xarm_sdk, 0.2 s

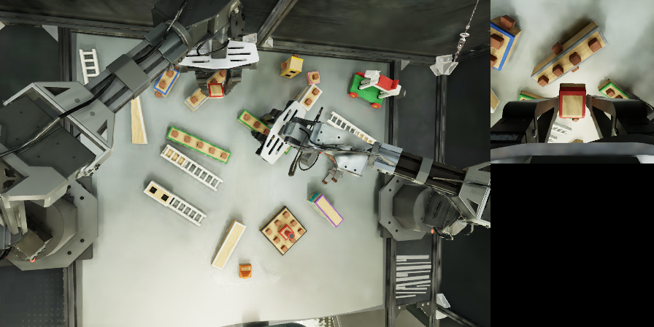R 214 -10 13, 15 24 -96, 84 -54 -1, 31. L 282 113 90, -37 -9 -92, 13 -99 5, 31. Camera 144 198 711, -3 -24 -97, 1 -97 24
right.set_servo_cartesian([214.3, -9.7, 13.2, -179.5, -16.5, 56.9])
right.set_gripper_position(484)
left.set_servo_cartesian([282.4, 112.8, 90.2, 176.9, 22.2, 6.2])
left.set_gripper_position(484)

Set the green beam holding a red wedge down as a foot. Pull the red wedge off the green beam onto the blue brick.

right.set_servo_cartesian([211.4, -12.6, 15.2, -179.7, -15.5, 57.4])
right.set_gripper_position(0)
left.set_servo_cartesian([316.3, 178.9, 96.3, 179.7, 25.0, -18.2])
left.set_gripper_position(0)
